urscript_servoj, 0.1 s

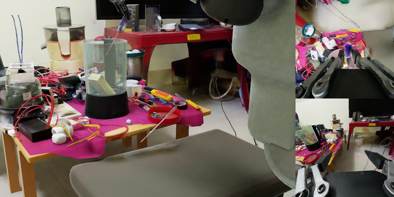R joints -101 61 72 134 41 -34 -23, 418 -338 208, 93 24 -30, 25 -97 0, 101. L joints -51 -59 74 -58 -45 22 83, 611 89 331, 4 -50 -86, -100 5 -8, 22. Camera -410 625 398, 82 -50 -29, -52 -85 0
servoj([-1.7643, 1.0700, 1.2498, 2.3367, 0.7213, -0.5881, -0.3994]) # right
rq_move(0) # right
servoj([-0.8829, -1.0294, 1.2854, -1.0081, -0.7902, 0.3816, 1.4462]) # left
rq_move(201) # left

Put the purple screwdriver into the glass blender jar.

servoj([-0.8144, -1.0017, 1.3167, -0.9518, -0.8806, 0.3847, 1.4308]) # left
rq_move(255) # left
